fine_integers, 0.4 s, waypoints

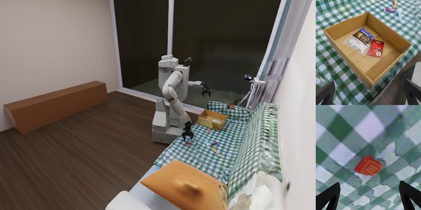R 250 -570 64, 10 -4 -99, 87 49 6, 78. L 427 193 323, 34 -75 -57, -88 -46 9, 89. Base. Camera 311 -1976 1154, -26 86 -43, 96 29 0
25038,-56953,6380,15329,26207,148,7847,42742,19296,32253,20684,-11792,10088,8908,0,0,0

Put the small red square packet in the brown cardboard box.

25984,-57289,4407,21751,22438,130,7966,42746,19303,32269,20674,-11776,10087,8908,0,0,2
